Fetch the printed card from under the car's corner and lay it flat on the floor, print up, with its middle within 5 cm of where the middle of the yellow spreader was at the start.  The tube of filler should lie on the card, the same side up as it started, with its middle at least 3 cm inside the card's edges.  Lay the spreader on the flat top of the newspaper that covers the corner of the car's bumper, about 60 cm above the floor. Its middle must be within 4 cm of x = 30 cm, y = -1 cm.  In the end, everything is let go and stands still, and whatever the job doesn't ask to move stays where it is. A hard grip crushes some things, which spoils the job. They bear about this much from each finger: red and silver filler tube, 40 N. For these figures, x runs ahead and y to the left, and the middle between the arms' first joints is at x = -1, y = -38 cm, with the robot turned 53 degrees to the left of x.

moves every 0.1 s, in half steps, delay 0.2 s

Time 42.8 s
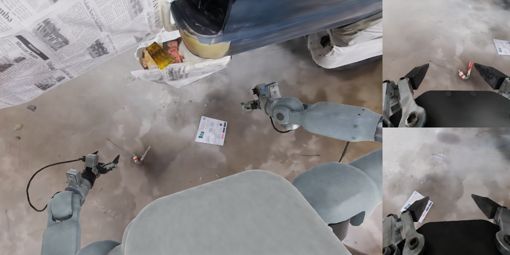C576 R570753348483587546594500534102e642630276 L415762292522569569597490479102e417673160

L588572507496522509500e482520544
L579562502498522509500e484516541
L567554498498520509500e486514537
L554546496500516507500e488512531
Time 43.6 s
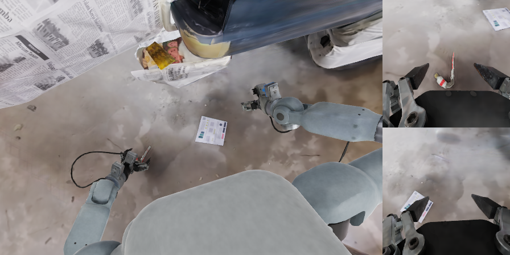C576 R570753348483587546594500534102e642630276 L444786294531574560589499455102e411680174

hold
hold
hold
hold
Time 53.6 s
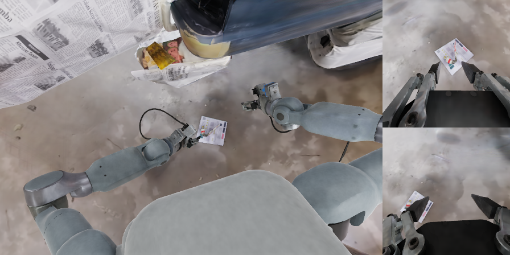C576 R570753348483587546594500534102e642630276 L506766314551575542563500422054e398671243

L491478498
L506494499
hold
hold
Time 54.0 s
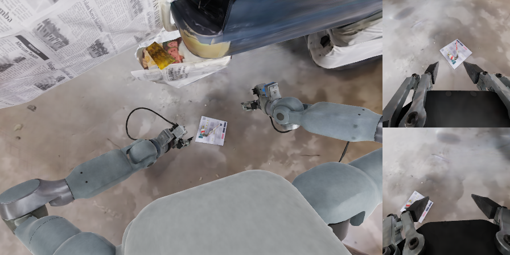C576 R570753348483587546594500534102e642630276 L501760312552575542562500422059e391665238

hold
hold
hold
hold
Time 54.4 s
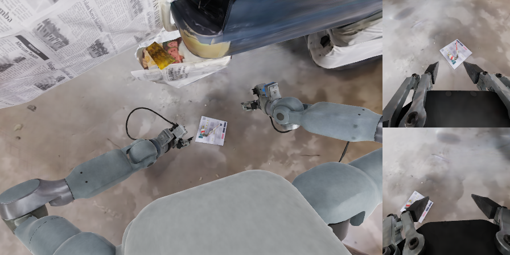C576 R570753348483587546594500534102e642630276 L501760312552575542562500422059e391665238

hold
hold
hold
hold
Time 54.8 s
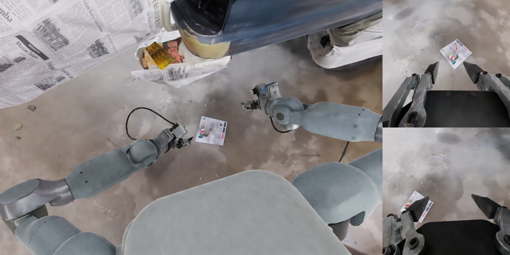C576 R570753348483587546594500534102e642630276 L501760312552575542562500422059e391665238

hold
hold
hold
hold
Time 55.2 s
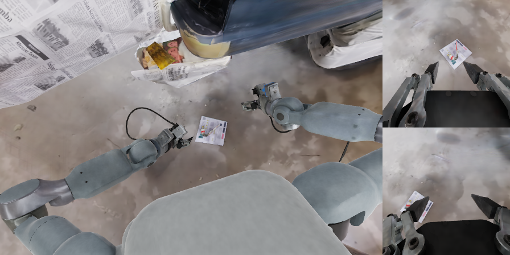C576 R570753348483587546594500534102e642630276 L501760312552575542562500422059e391665238

done
